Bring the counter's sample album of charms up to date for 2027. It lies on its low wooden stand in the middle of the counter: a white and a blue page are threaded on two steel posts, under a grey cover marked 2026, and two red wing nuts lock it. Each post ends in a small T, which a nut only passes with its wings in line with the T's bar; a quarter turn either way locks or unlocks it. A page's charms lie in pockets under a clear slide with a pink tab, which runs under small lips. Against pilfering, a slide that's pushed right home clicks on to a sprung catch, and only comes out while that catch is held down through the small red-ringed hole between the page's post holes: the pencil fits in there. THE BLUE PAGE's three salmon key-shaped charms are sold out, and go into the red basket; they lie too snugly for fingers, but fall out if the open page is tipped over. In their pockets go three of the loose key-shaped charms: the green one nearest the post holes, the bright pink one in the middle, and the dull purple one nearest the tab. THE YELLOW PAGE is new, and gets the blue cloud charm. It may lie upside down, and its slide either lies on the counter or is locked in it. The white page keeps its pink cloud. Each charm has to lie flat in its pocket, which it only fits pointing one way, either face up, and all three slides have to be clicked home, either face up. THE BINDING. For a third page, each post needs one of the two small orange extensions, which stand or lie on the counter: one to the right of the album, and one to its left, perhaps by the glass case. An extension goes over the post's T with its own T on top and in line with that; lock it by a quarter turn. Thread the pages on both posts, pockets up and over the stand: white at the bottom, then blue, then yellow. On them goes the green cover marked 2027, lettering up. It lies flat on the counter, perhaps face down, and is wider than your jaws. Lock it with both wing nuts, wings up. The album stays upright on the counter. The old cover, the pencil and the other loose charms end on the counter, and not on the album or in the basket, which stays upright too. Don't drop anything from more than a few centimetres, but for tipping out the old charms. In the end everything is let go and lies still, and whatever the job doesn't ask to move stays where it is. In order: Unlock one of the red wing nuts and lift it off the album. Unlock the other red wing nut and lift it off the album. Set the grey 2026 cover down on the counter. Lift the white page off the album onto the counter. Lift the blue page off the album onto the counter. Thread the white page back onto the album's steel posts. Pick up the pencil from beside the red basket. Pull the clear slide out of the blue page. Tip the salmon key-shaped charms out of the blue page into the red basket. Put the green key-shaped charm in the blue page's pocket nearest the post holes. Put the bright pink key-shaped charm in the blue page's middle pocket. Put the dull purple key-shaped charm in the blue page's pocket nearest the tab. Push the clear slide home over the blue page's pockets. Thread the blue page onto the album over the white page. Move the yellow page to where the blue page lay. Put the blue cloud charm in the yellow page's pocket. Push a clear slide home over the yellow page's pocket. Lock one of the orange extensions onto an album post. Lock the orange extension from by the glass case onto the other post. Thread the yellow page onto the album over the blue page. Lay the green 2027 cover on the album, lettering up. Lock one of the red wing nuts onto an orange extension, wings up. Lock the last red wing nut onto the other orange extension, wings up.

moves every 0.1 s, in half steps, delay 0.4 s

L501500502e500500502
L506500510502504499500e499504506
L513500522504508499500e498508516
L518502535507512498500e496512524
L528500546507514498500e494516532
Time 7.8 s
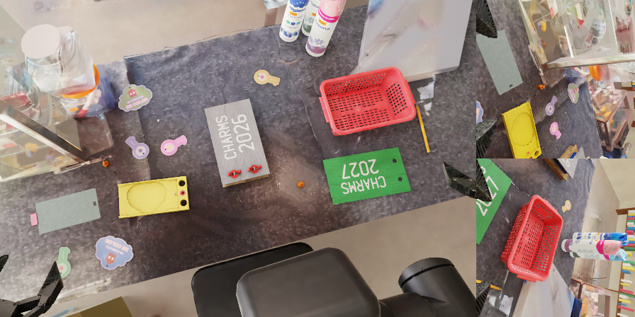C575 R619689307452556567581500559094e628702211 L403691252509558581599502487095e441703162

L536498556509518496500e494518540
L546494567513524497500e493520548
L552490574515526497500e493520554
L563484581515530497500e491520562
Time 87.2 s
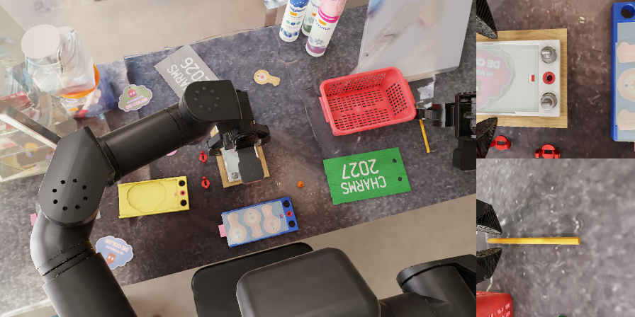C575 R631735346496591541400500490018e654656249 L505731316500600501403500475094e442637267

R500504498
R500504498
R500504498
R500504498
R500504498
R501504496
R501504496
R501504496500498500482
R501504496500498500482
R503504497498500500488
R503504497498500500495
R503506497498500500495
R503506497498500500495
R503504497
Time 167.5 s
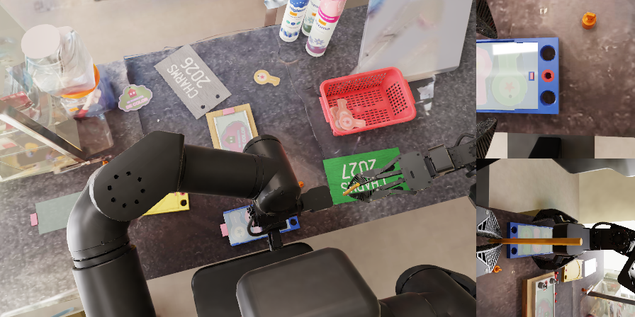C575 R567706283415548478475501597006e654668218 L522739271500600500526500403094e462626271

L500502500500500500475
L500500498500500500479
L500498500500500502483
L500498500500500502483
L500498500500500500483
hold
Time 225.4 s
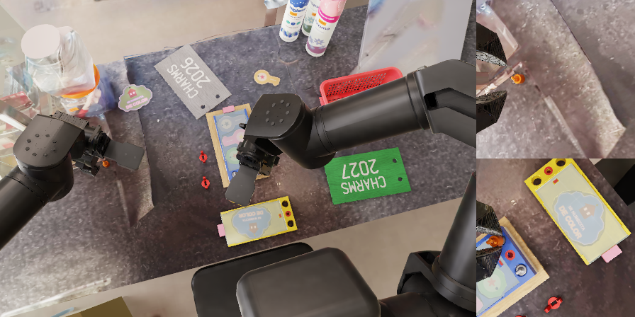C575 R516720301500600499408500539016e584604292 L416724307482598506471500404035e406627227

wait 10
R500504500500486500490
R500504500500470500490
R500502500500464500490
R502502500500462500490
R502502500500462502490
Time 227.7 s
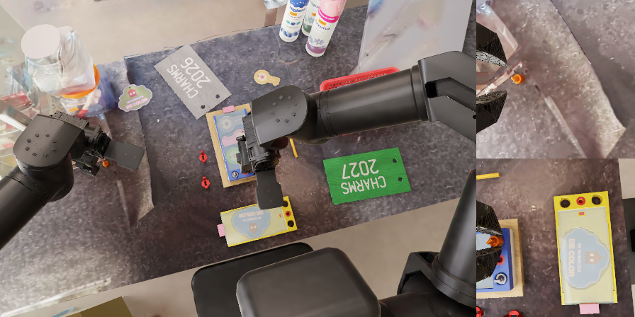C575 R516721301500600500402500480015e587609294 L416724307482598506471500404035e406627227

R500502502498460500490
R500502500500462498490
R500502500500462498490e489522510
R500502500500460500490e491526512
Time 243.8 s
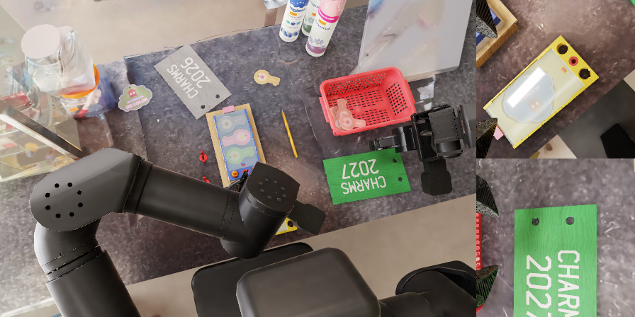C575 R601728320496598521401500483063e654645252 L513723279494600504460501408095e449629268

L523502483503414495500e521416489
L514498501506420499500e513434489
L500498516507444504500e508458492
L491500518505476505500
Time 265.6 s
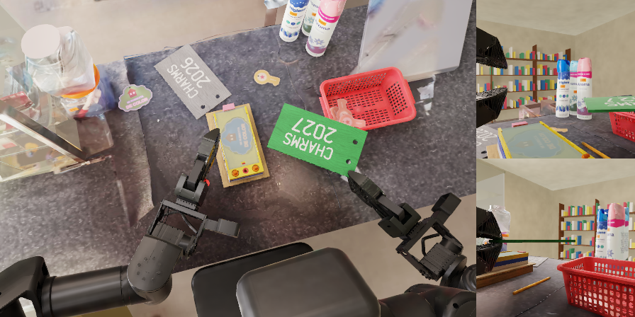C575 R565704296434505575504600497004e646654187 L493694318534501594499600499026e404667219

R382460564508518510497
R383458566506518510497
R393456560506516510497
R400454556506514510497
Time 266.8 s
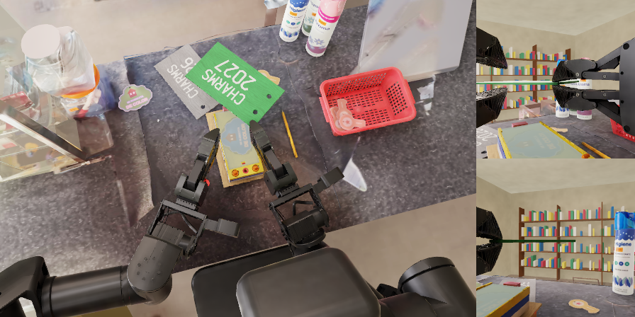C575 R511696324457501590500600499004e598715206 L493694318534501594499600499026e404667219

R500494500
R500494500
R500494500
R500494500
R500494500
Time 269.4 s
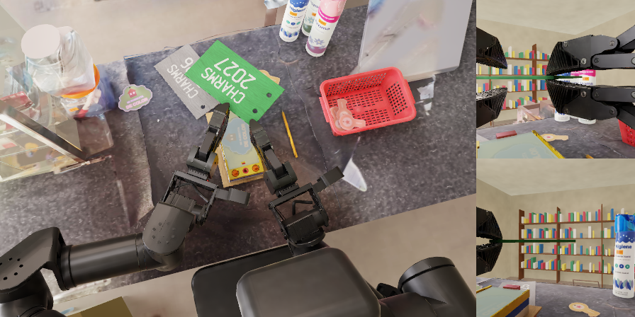C575 R511695324457500590499600500004e598715207 L498696334534502594499600498022e411670232

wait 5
R498500500500500500521
R498500500500500500521
R500500500500500500517
R500502500500500500507
hold
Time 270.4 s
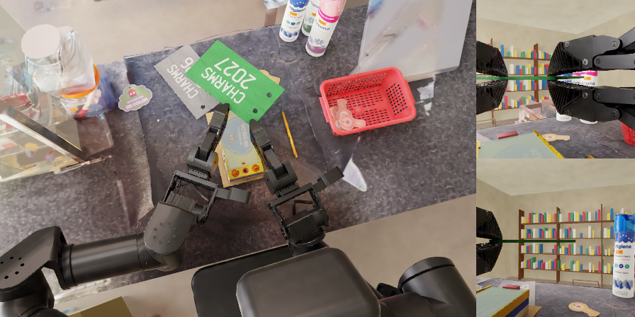C575 R511695324457500590499600500005e598715207 L498696335533502594499600498004e411670232

hold
hold
hold
hold
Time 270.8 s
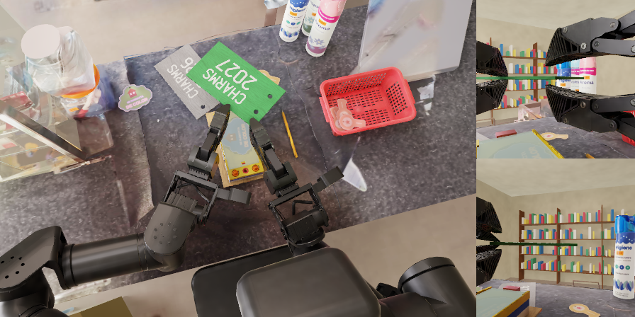C575 R511695324457499590499600500023e598715206 L498696334534502594499600498004e411670232

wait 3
R515500487
R529500474
R545500486495500497500e560486508
R552504504489500493500e567488529
R569492529486496488500
R592492547481496487500
R611484550480496483500
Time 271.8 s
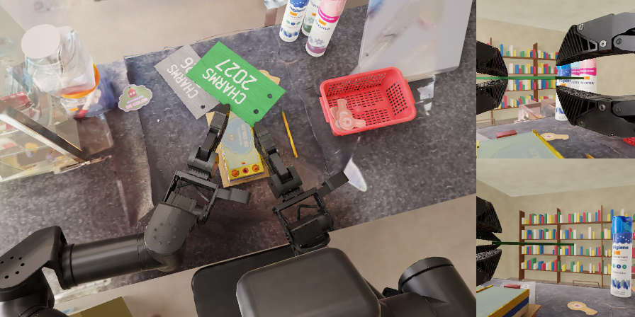C575 R515696321457501590499600499023e602713205 L498696334534502594499600498004e411670232

R615488544474496479500
R619490535471494476500e600434553 L494508482500516498496
R623494528467494474500 L491516463500530498496
R627496519464494471500 L469530451501538502496
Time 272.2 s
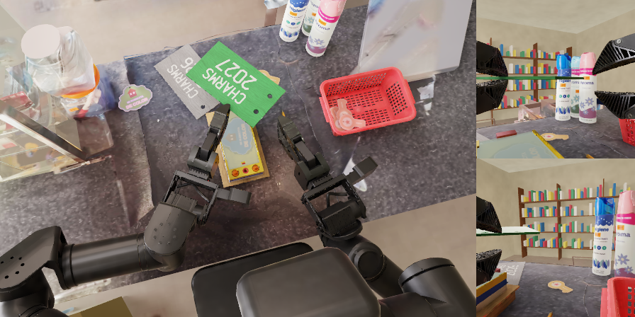C575 R530698327455519587507598482023e618708214 L498696334534502594499600498004e410669231

R577490513482498481500 L476520463501528502496
R581494515482498481500 L466526463501530504496
R551508502480496489500 L488516466502526500496
R568492517487500487500 L466528469500526502496
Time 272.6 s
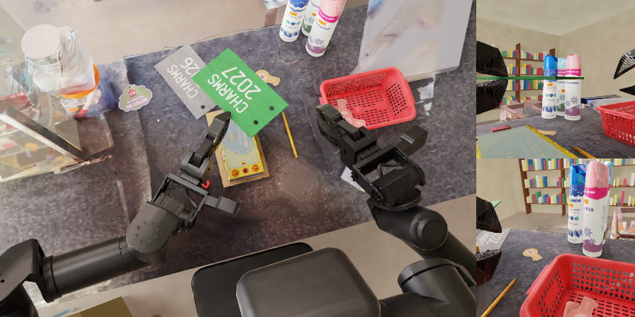C575 R553700332455549575523587456023e637696224 L499697328549500587501600499004e406665224

R572510501473496483500 L482528440500546500496
R571500511481500483500 L466538461501532504496
R547496511488498489500 L476538482501518504496
R521498505493498494500 L494536490500510502496
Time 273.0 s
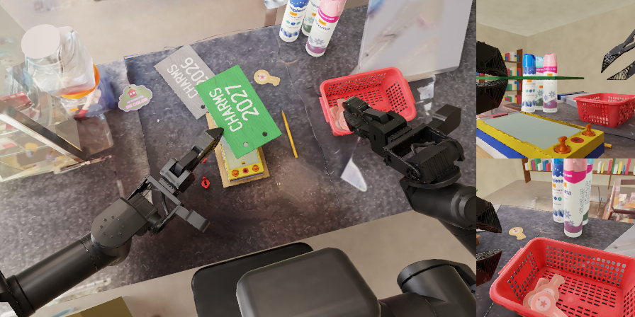C575 R567700333459565565534576445023e645687228 L496701319568499574501600500004e401660215

R511494507e514476503 L496536499
Re511480498 L500524498
L498514500
L498506501
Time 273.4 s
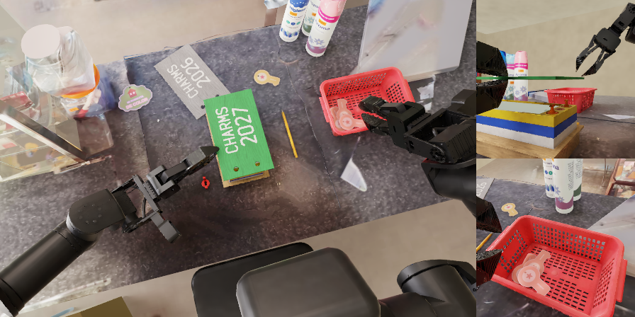C575 R578702333465577554541564436023e648681232 L492707311582499557500600501004e401658215

L500504500
hold
hold
L500504498
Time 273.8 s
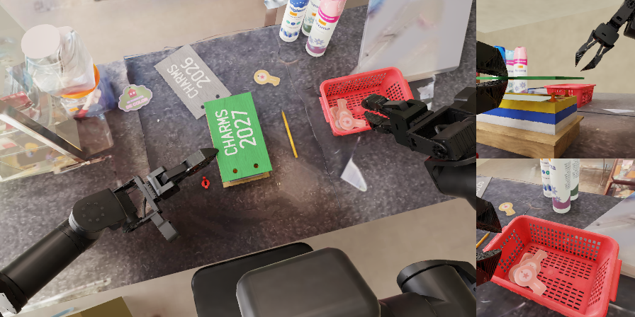C575 R579702334465577554542564435023e650679233 L492710311582500557500600501004e402659217

L500504498
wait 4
L502508500
L501514502
L500516502
L498516501
L498510501
L498504501
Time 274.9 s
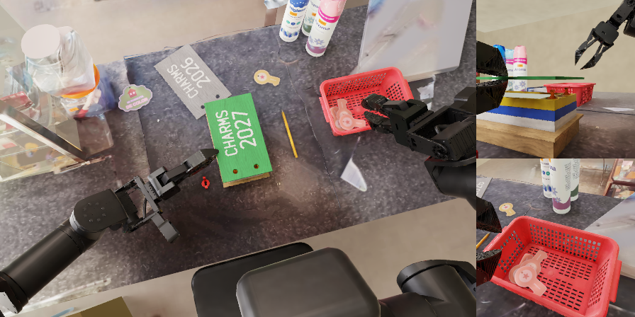C575 R579701334465577554542564436023e650678233 L492711311582500557500600501004e402660217

hold
hold
L499504504
L499508504
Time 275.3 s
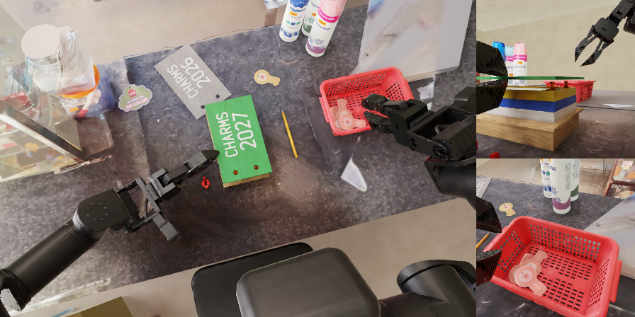C575 R579701334465577554542564436023e650678233 L492714311582500557500600500004e402661218

L500512502
L498514501
L500514502
L500514500
L500508500
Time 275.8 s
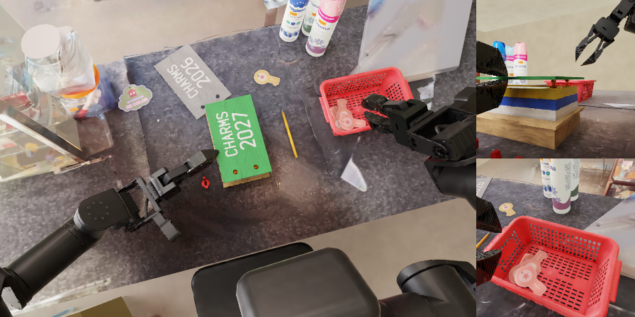C575 R579701334465577554542564436023e650678233 L492715312582500557500600501004e403661219

hold
hold
hold
L498502500498500500514
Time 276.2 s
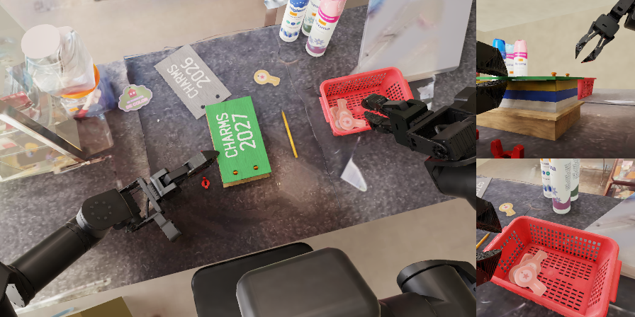C575 R579701334465577554542564436023e650678233 L492717312582500557500600501004e403662220

L498502500498500500514
L500500500500500500512
L500500500500500500506
hold
hold
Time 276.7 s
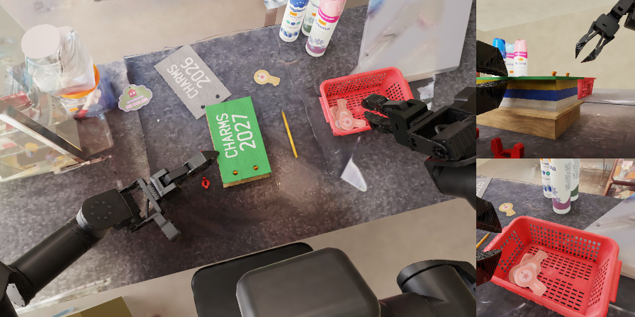C575 R579701334465577554542564436023e650678233 L492717312582500557500600500009e403662220

hold
hold
hold
hold
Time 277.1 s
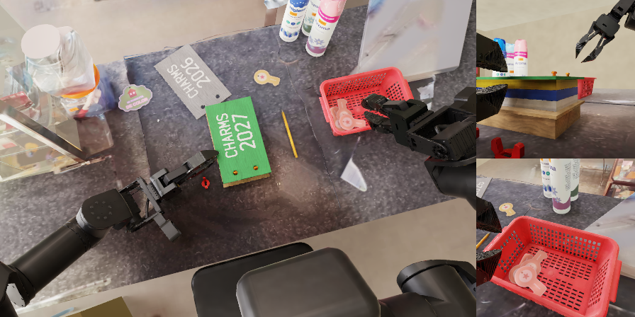C575 R579701334465577554542564436023e650678233 L492717312582500557500600500017e403662220

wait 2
L486500490
L474500481
L466490479
L468478480
L472452481
L474434481
L481444487508502518524
L488466491514502534524
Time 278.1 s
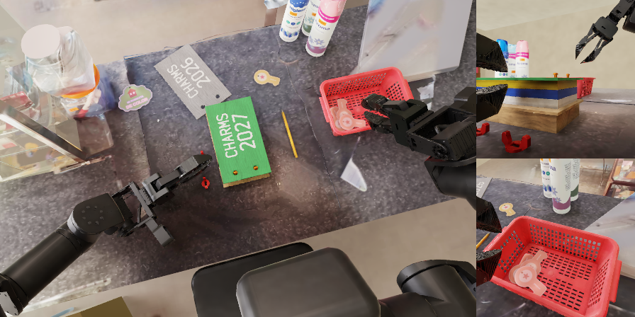C575 R579701334465577554542564436023e650678233 L487716308582500557500600500017e402660215

L498482493519506550518
L502496492520510562508
L503494495522514563500
L505494495522520563500
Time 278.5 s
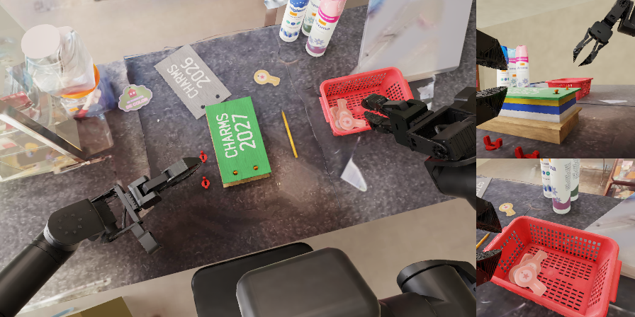C575 R579701334465577554542564436023e650678233 L482708304583507556490599502029e399655206

L506498493520524562500
L505496495520528562500
L508498494516534561500
L507498496514536559500
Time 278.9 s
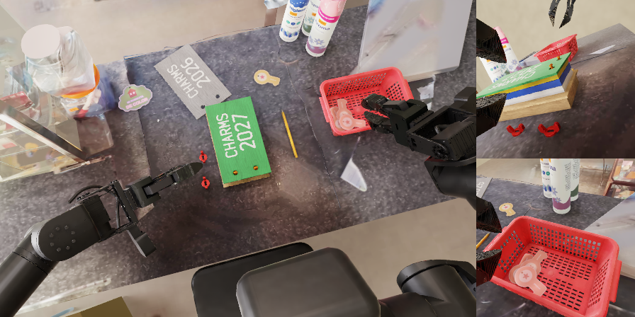C575 R579701334465577554542564436023e650678233 L482710302577538552448584516041e398650200

L507498498511540558500
L508500494507544557500
L504498499505546555500
L502502499504548552500
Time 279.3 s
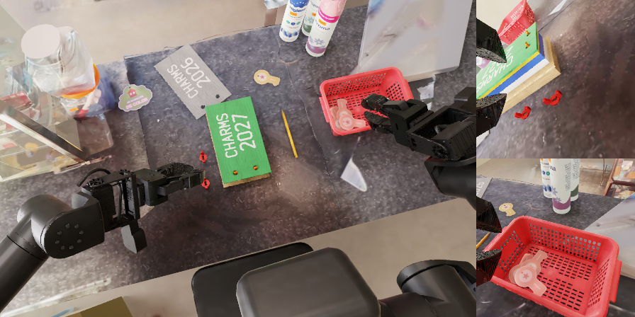C575 R579701334465577554542564436023e650678233 L482713300563566542422550538041e399645207

L502502500500550551500
L503504497495552548500
L503504497491554545500
L504506493486554542500
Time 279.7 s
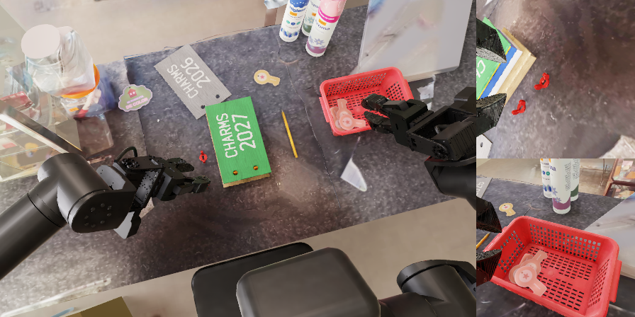C575 R579701334465577554542564436023e650678233 L482715297542587526426516565041e404636226

L503508495487546536500
L503510495489538530500e575450547
L501520496492522517500e549464526
L496526501498508508500
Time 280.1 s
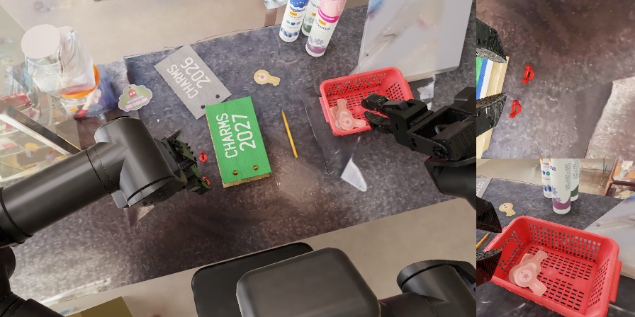C575 R579701334465577554542564436023e650678233 L482717296517598509454499589041e418626245

L494518501
L500506500
hold
hold
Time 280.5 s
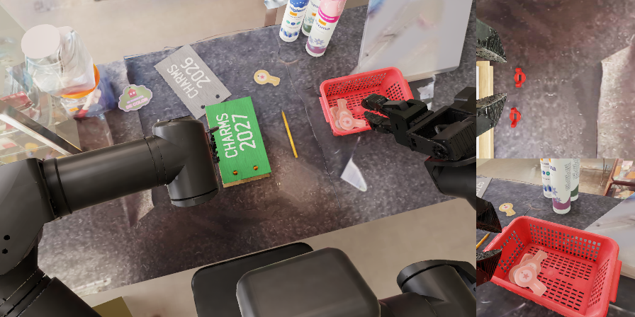C575 R579701334465577554542564436023e650678233 L483720295501600500476500597041e431618255

hold
L504522499
L505544497500498500500
L504548493
L503542495
L503532497e506504508
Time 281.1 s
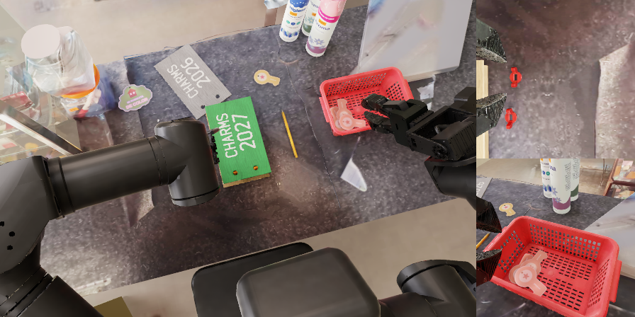C575 R579701334465577554542564436023e650678233 L483722295500600501476499597041e431619256

L500526498e507500506
L496512501
L498504501
hold
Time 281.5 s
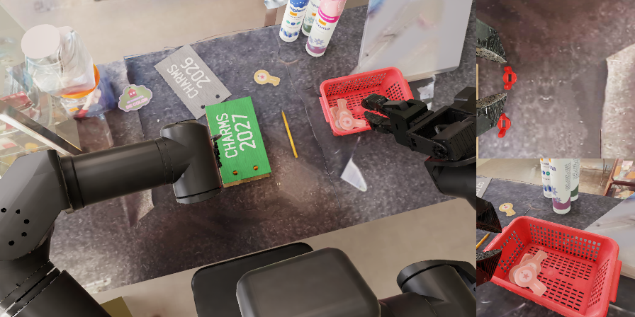C575 R579701334465577554542564436023e650678233 L484730295500600500475500597041e432624258

hold
L500500500500500500481
L500500500500500500481
L500500500500500500486
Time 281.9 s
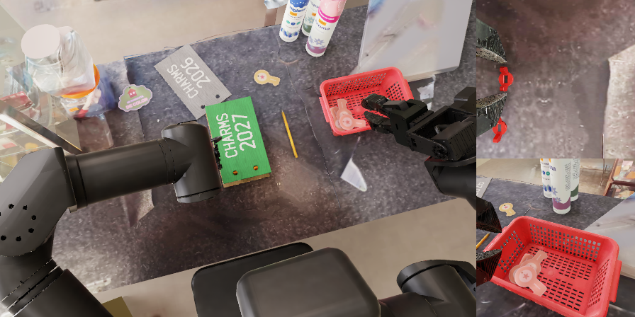C575 R579701334465577554542564436023e650678233 L483733294500600500475500597041e433624259

L500500500500500500490
L500500500500500500490
L500500500500500500490
hold
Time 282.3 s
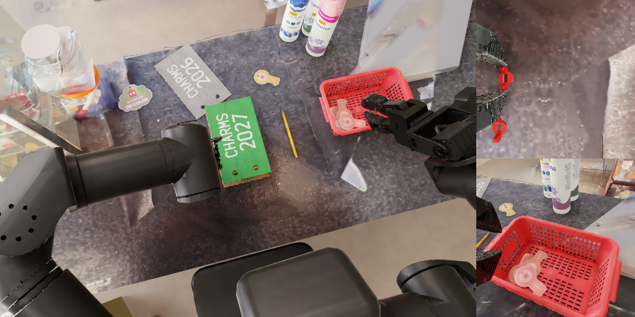C575 R579701334465577554542564436023e650678233 L483733294500600500475500597033e433624258

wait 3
L500474500
L500446500
L507416504502508499490
L513400505502516499490
L527402509504538501490e518422469
L541410510504556501490e522424468
L544444505501566502490
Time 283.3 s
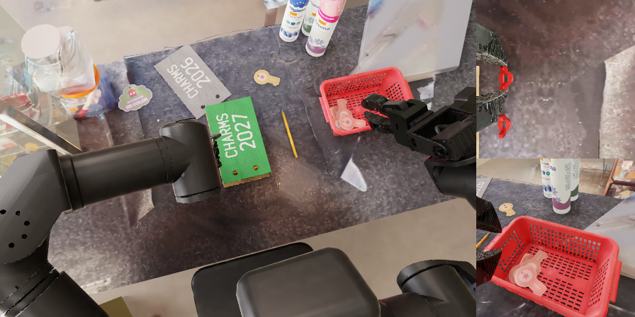C575 R579701334465577554542564436023e650678233 L483726294500600499476501597033e433619257

L546472507501570502490
L548490499500570502490
L549496502500570502490
L549502504498570501490
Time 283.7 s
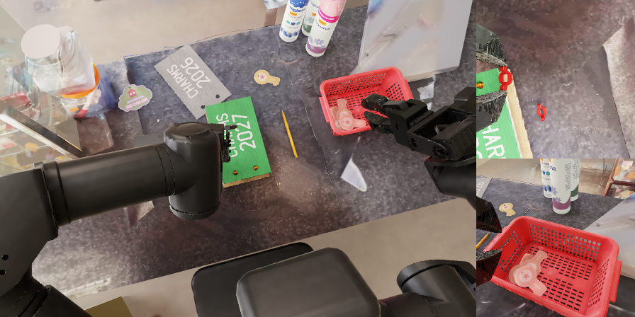C575 R579701334465577554542564436023e650678233 L491708296501600500508500600033e435607252

L550506506498570500490
L550508506500568500490e527508523
L550508504500568502490e535512527
L540502506500558502490
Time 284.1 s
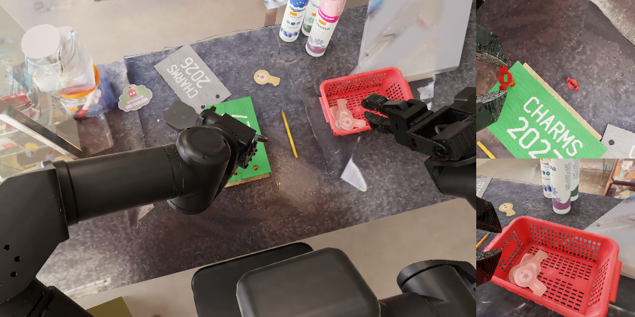C575 R579701334465577554542564436023e650678233 L502705297500600501558499581033e439604252

L537494507498546500490
L523502506498528500490
L514514503500512498490
L504512499
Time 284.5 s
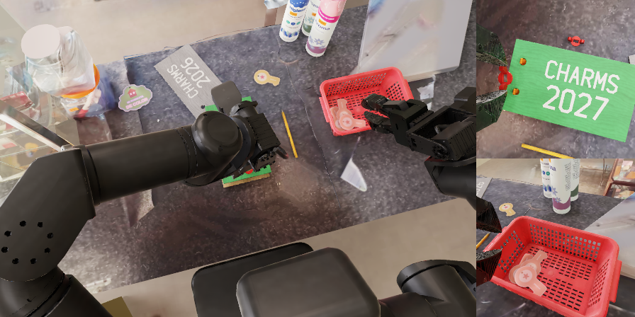C575 R579701334465577554542564436023e650678233 L512706298500600501591500542033e444607257

L500504498
hold
hold
hold
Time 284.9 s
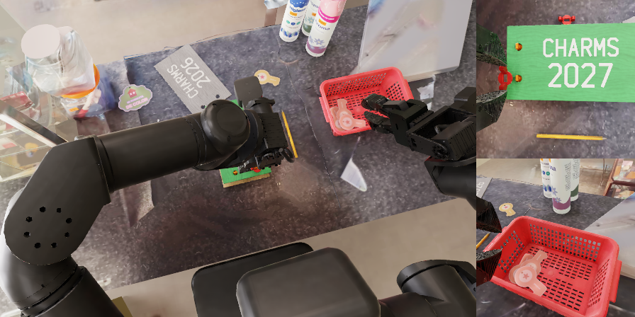C575 R579701334465577554542564436023e650678233 L516707299500600501597500525033e447610260

L497510503
L495520511
L495522511
L499518506
L500510502
hold
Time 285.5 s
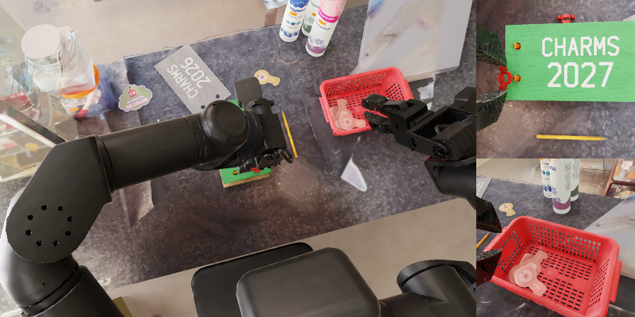C575 R579701334465577554542564436023e650678233 L516709300500600501597500525033e447610260

hold
hold
L500502502500500502490
L499506504
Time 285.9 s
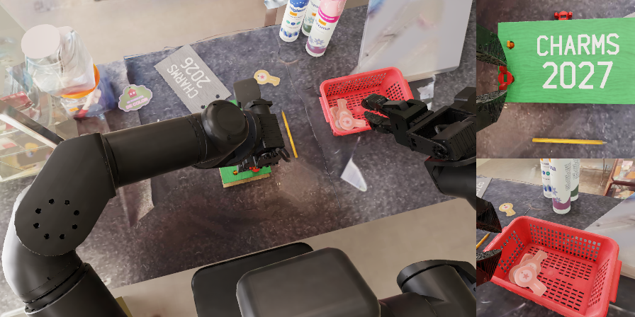C575 R579701334465577554542564436023e650678233 L515712301500600500597500525033e447612262

L500510502
L500512500
L500512498
L498510500
L500506500
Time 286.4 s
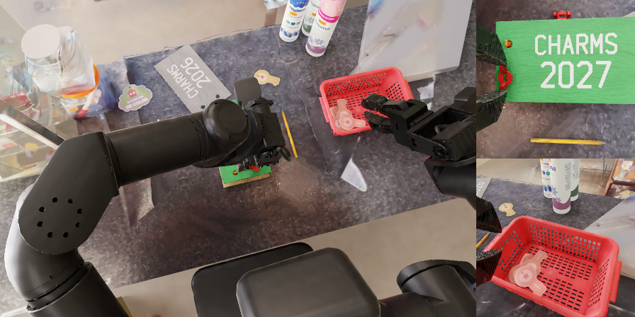C575 R579701334465577554542564436023e650678233 L515713301500600500597500525033e448613262

hold
L500504498
L500504498
hold
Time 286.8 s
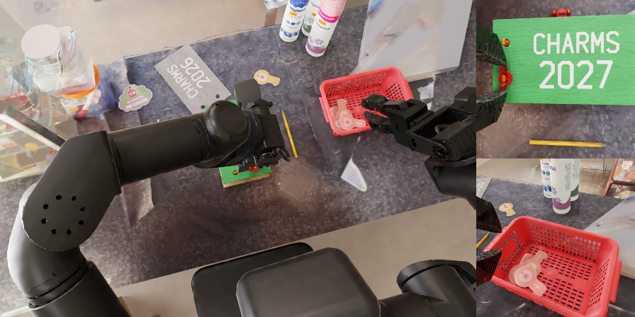C575 R579701334465577554542564436023e650678233 L515714301500600500597500525033e448613262

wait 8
L500502500500486500490
L500502500500470500490
L499502498500464500490
L499500498500462500490
L497500497500460502490
L497498497500462502490e498506501
L499498498500462500490e495510503
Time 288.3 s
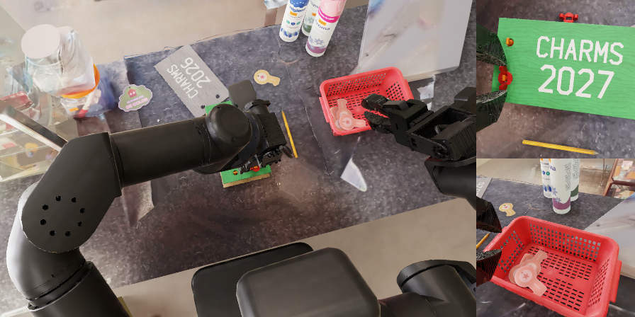C575 R579701334465577554542564436023e650678233 L516714301500600500592500539033e448613262

L500500498500460500490
L500500498500462500490
L500500498500462500490
L500500498500462500490
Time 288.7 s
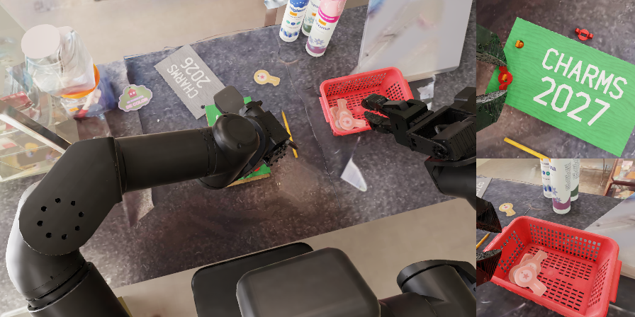C575 R579701334465577554542564436023e650678233 L515714301500600500577500564033e449612262

L502500499500462500490
L502500499500460500490
L502498499500460500490e509526514
L502498499500462500490e506530516
